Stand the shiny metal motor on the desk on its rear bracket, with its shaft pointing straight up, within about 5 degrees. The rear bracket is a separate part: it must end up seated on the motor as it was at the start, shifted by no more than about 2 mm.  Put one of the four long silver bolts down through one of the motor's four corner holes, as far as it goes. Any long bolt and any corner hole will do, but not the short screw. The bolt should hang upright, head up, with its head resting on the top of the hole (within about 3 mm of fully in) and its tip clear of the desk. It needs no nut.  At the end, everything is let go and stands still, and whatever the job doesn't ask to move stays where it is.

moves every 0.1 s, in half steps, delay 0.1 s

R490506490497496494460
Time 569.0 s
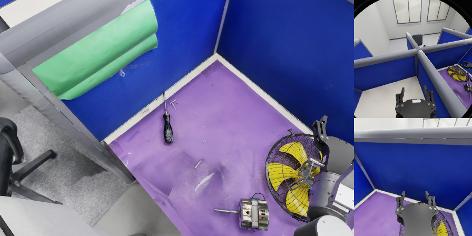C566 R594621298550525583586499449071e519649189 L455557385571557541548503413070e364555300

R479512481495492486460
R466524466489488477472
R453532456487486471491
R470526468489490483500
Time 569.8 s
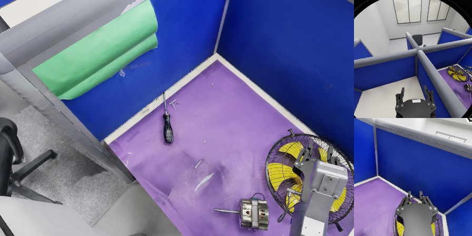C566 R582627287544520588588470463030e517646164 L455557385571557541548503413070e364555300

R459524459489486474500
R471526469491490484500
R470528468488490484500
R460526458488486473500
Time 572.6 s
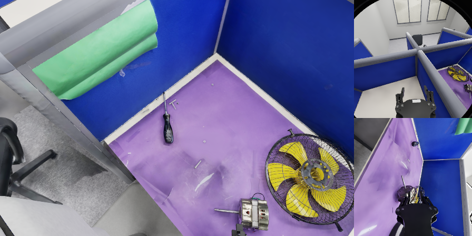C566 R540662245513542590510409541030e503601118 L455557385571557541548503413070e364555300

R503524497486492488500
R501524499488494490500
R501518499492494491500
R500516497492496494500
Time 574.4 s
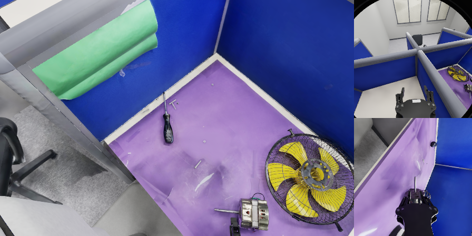C566 R541675249512554584496416554030e511610122 L455557385571557541548503413070e364555300

R503514527
R503512524
R504510521
R502508517
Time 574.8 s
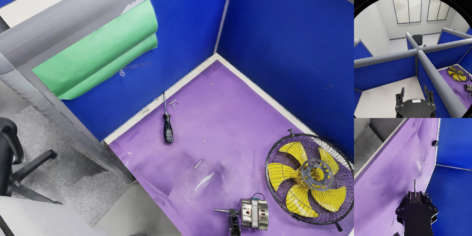C566 R541678255512553584495416554030e513616126 L455557385571557541548503413070e364555300

R502508514
R503504509
R503504509
R501508510
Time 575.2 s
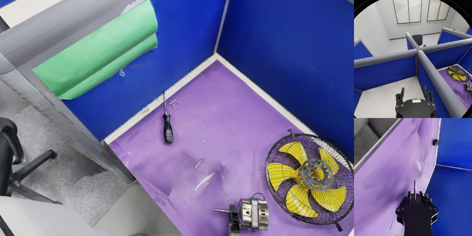C566 R542680257512553584495416554030e514619128 L455557385571557541548503413070e364555300

R501508513
R501504510500500500470
R501502504501500499470
R500502500500500500483
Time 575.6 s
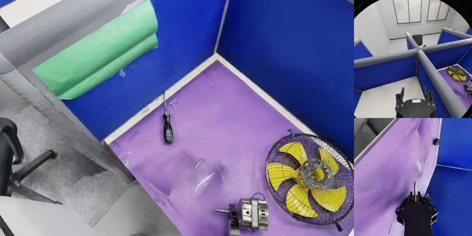C566 R542681259512553584495416554012e515620129 L455557385571557541548503413070e364555300

R499500501500500500493
R500498500500500500493
R500498500500500500493
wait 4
R498490504503500503493
R496480507503500506493
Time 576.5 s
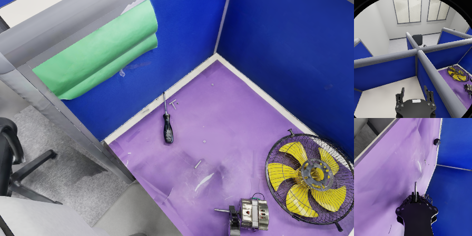C566 R542681259512554584495416554007e515621129 L455557385571557541548503413070e364555300

R489466521505502514493
R486454535511504523493
R487448551516506529493
R487448559516506532493
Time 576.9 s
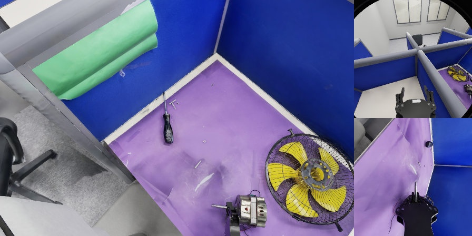C566 R539676262506553585509415552007e514623131 L455557385571557541548503413070e364555300

R484452567517506533493
R484456570517508533493
R485460572517508536493
R486458576517506536493
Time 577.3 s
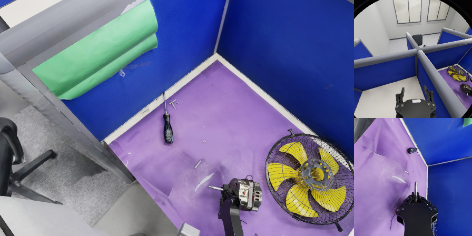C566 R535670274498545589534417543007e513631138 L455557385571557541548503413070e364555300

R494470549512504519493
R496470551512504519493
R492470565513506532493
R494470552512504522493
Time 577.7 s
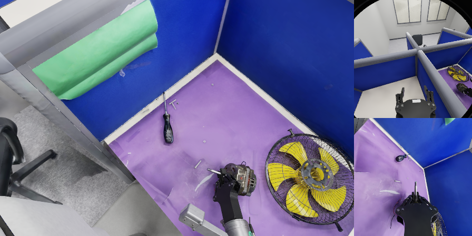C566 R533666284492538592552423536007e512638147 L455557385571557541548503413070e364555300

R498472554512504519493
R497474566513506529493
R497474555512504522493
R501474554512504522493
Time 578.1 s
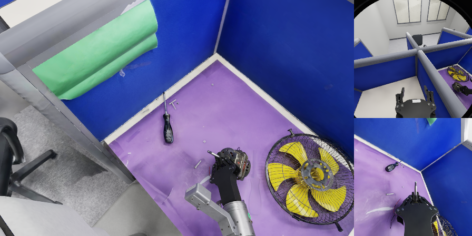C566 R532663295490531595566431530007e511644157 L455557385571557541548503413070e364555300

R502476567513506529493
R501476557512504522493
R502474558512504522493
R506478568513506529493
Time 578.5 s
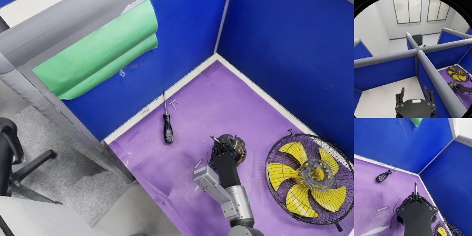C566 R533661305488524596578442523007e509648167 L455557385571557541548503413070e364555300

R504478557512504522493
R508478558512504522493
R513478570513506529493
R511478558512504522493e515504551
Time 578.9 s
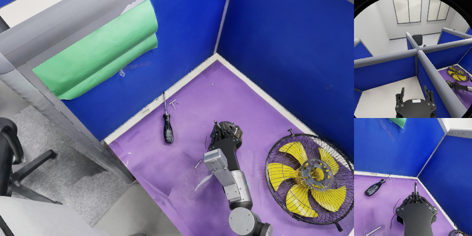C566 R534660316488516598589457518007e509650178 L455557385571557541548503413070e364555300

R517480559513504523493e524500549
R519486567512504527493
R515484557511504520493
R517480559515504522493
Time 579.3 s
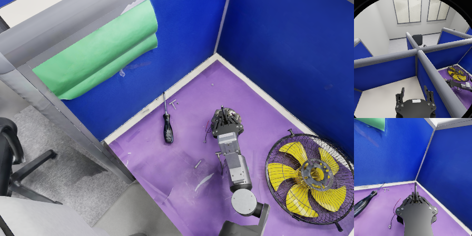C566 R537660328489508599596473513007e511651189 L455557385571557541548503413070e364555300

R525486564515506527493e525490559
R519486556511506523493e531488548
R514488547509502516493
R514492541509502516493
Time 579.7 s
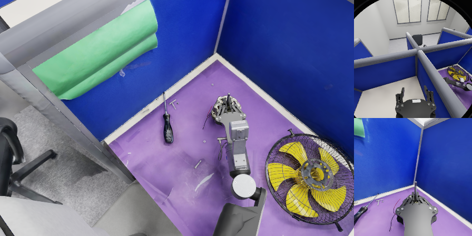C566 R541661338493500600599490507007e514649199 L455557385571557541548503413070e364555300

R513490537508502514493
R510492529507502510493e526488528
R509494524507502507493e531488518
R505498517
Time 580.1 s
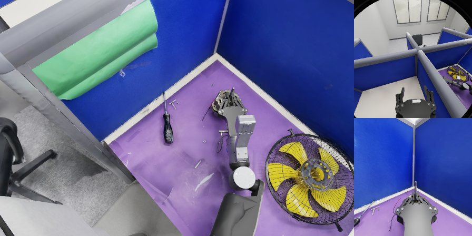C566 R544662343495496600600500505007e516647205 L455557385571557541548503413070e364555300

R502498511
R501496507
R497494506
R496498504e520494501
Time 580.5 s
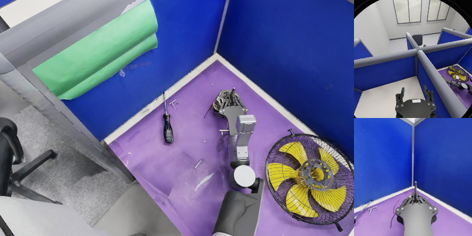C566 R545664345495495600600500505007e519646207 L455557385571557541548503413070e364555300

R496502504e524494499
R494506503
R497508503
R497506503
